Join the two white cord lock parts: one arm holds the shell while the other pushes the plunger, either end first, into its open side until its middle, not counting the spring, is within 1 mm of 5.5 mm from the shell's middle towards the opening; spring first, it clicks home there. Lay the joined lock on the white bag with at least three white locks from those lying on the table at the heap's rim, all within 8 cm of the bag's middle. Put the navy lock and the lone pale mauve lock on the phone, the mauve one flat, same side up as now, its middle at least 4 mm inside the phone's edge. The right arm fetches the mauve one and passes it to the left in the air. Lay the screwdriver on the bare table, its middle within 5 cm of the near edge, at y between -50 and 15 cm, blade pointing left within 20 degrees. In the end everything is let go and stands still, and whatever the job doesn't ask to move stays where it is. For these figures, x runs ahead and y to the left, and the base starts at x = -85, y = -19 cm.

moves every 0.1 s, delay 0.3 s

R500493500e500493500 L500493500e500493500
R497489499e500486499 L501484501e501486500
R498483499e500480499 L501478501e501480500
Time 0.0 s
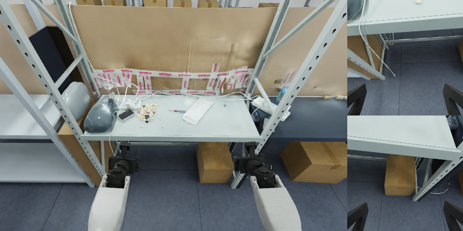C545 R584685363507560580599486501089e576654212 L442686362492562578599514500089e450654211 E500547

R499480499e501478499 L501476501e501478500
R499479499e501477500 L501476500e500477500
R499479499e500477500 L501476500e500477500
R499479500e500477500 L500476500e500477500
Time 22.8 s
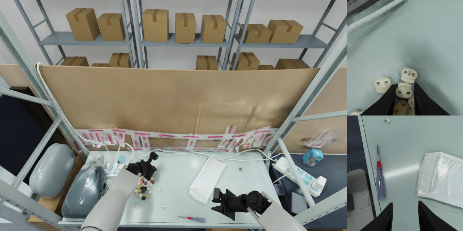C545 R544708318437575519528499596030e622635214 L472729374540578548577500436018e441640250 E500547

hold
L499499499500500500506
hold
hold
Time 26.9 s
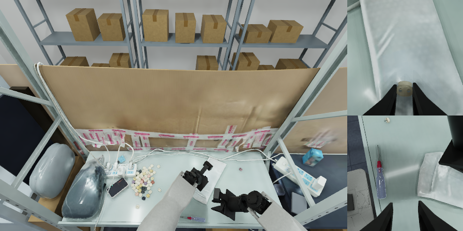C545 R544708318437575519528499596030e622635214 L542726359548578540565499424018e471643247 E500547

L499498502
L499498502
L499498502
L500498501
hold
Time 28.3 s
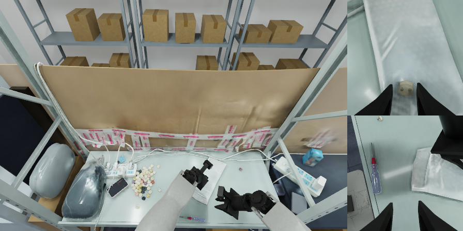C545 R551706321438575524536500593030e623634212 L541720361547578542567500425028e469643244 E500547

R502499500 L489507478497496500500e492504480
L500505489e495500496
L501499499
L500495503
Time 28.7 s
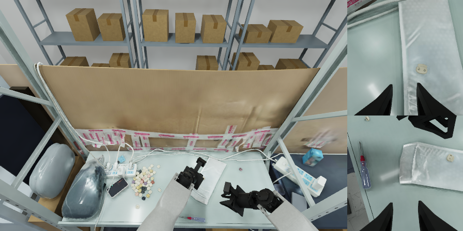C545 R555705323439574527541500591030e624633211 L531717354540578549577500436028e466647234 E500547

R500498501 L501496502
L502498500
hold
hold
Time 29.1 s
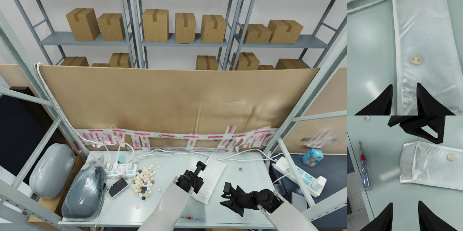C545 R555705323439574527541500591030e624633211 L532717354540578548577500436028e464647233 E500547

L498499499500499500500e500499499
L495499499500497499500e498500495
L489499498501494498500e496501490
L482499497502490498500e494502484
L475503491502488497500e491503477
L468506487502485497500e489503472
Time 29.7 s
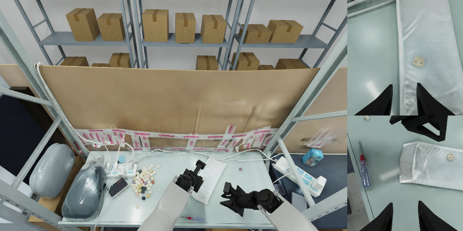C545 R555705323439574527541500591030e624633211 L530715356539577551580500439028e464647231 E500547

L461506485503483497500e487503468
L457505482502481497500e486502466
L451505479501479498500e486501464
L447505475500478498500e485500462
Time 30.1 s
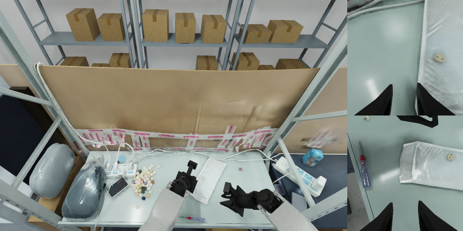C545 R555705323439574527541500591030e624633211 L518715354530573562591499458027e461648223 E500547

L444505471500477498500e484499461
L443505466499477499500e484497461
L442507461498477500500e484496461
L444506459497478500500e485494462
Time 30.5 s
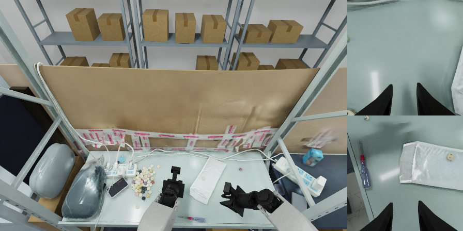C545 R555705323439574527541500591030e624633211 L497715347511571570599496489027e456649211 E500547

L448505458496479500500e486493465
L452504458495480500500e487493468
L459503460496483500500e488492471
L466502463496485501500e490493475
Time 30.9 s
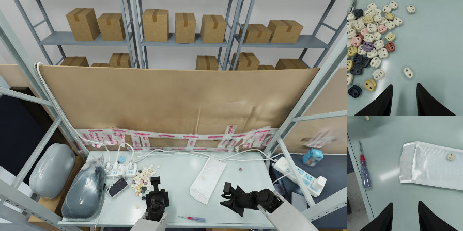C545 R555705323439574527541500591030e624633211 L475717333488573567598497521027e450648198 E500547

L472502468496488501500e491493479
L481501475497492500500e494494484
L488499485499495500500e496496490
L495499492e498497495
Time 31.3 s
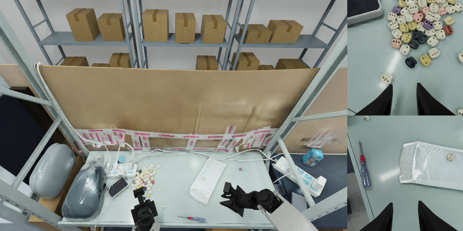C545 R555705323439574527541500591030e624633211 L460718319473577558590500543027e447646189 E500547

L499500497
hold
hold
hold
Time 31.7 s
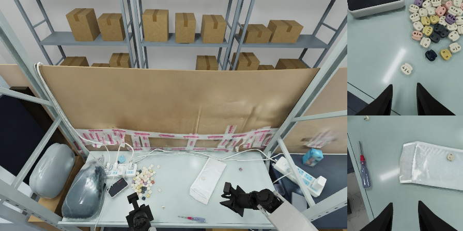C545 R555705323439574527541500591030e624633211 L457718316471577556589500546027e445645186 E500547

hold
hold
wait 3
L499503501500498500500
L498506503500497500500
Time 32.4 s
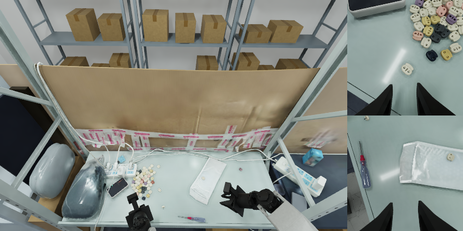C545 R555705323439574527541500591030e624633211 L457718316470577556589500547027e445645186 E500547

L499507504500496500500e523502503
L498504503e525501500
L504501504
L508503503
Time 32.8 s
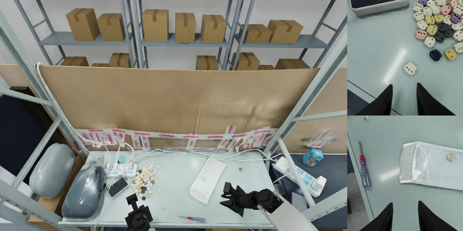C545 R555705323439574527541500591030e624633211 L454721315468577555587501549027e447645185 E500547

L502503504
L499503504e517500502
L499502505e520500502
L499502503
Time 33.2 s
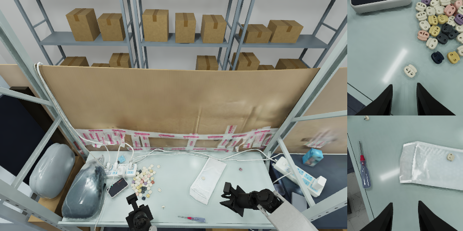C545 R555705323439574527541500591030e624633211 L456722316468577554586500551027e453646186 E500547

L509503501
L504501501
L501499501
L501499502
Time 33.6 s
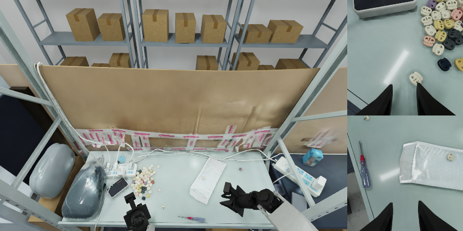C545 R555705323439574527541500591030e624633211 L454723317467577555586501551027e456646186 E500547

L501499501
L501498502
L501498501
L500498501
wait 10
L500502507499501500505
L500505512499502500505
L500504515
L500502513e508501510
L500503508e510500507
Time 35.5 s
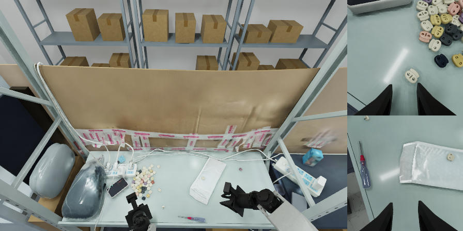C545 R555705323439574527541500591030e624633211 L455725319468578554587501549031e457647188 E500547

L500506503
L502507501
L500506500
L500505500
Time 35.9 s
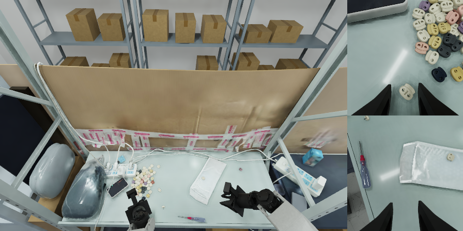C545 R555705323439574527541500591030e624633211 L454726323468578554587501549031e458647192 E500547

L500504501
L501502501
hold
L501499500501501500483
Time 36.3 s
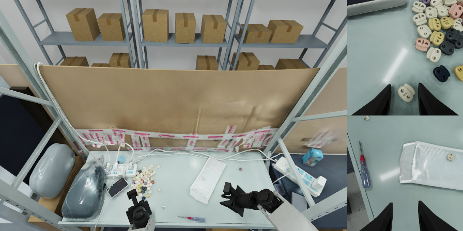C545 R555705323439574527541500591030e624633211 L453729323469578554587501549031e458648193 E500547

L501499500501501500483
L500500499500500500491e504499498
Le505499499
hold
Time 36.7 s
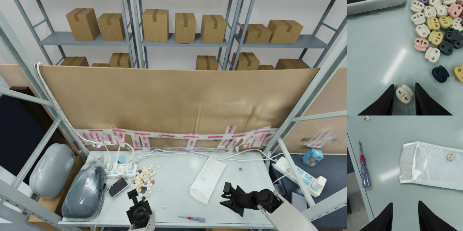C545 R555705323439574527541500591030e624633211 L454729324469578555587500549019e459648194 E500547

hold
L500499499500500500506
hold
hold
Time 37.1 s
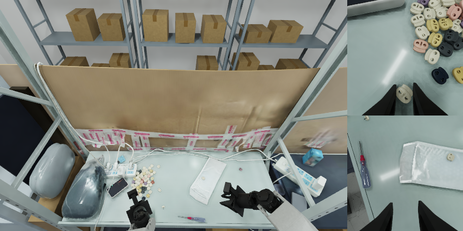C545 R555705323439574527541500591030e624633211 L454729324469577555587500549019e459648193 E500547

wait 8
L503490502500502500500
L507481503500505500500
L524476509500512500500
L541476514500518500500
L549480517500522501500
L550480521501522501500
L550478526502522501500
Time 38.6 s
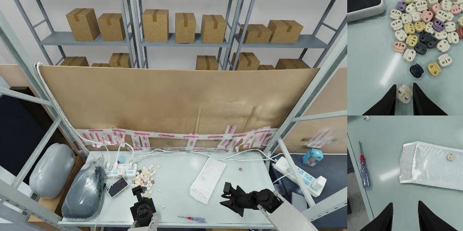C545 R555705323439574527541500591030e624633211 L465722326479579558594499535019e458648194 E500547

L551478527502523501500
L552482526501523501500
L551486526501522501500
L551491526501522501500
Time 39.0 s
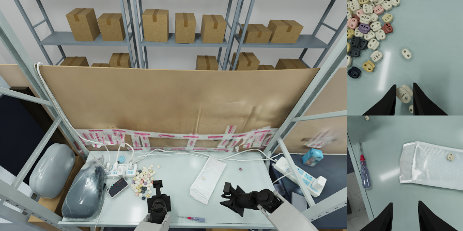C545 R555705323439574527541500591030e624633211 L488717333499578562600499503019e453648201 E500547

L552495525501523501500
L551500526501522501500
L549503528501522501500
L550504529501522501500e503488563
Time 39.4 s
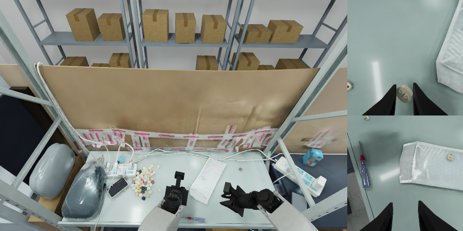C545 R555705323439574527541500591030e624633211 L513714340520578560596498470019e450648216 E500547

L553504530501522501500e509485565
L552505529502522501500e516483563
L551508529502522501500e524481561
L543508525502518501500e526482551
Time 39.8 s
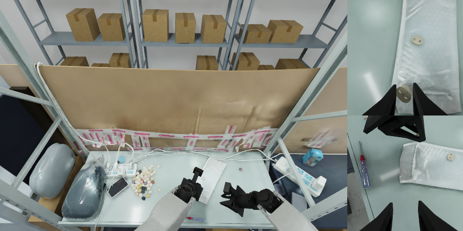C545 R555705323439574527541500591030e624633211 L532717347536578551583498444019e451646235 E500547

L534509520501514500500e525484540
L514508514501507500500
L501508509501503500500
L496508502
